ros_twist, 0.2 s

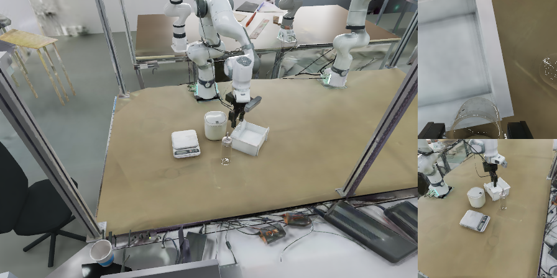R 564 70 179, 0 -1 -100, 63 -77 0, 52. Camera 1590 -277 1051, -72 13 -68, 18 98 0

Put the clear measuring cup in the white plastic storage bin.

twist: {linear: {x: -0.075, y: 0.252, z: -0.058}, angular: {x: 0.00, y: 0.01, z: 0.51}}
gripper: {position: 0.012}
